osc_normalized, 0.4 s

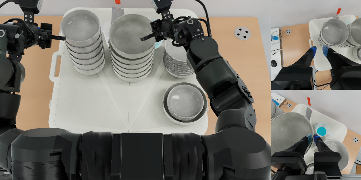R 484 -45 205, 60 39 -70, 51 -86 -4, 4. L 402 263 277, 62 -11 -77, -15 -99 2, 19. Camera -95 11 981, 42 0 -91, 1 -100 1

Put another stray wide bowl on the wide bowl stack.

[0.008, -0.015, 0.028, -0.008, 0.000, 0.001, 0.59, -0.117, -0.420, -0.186, -0.005, -0.028, -0.108, 0.59]
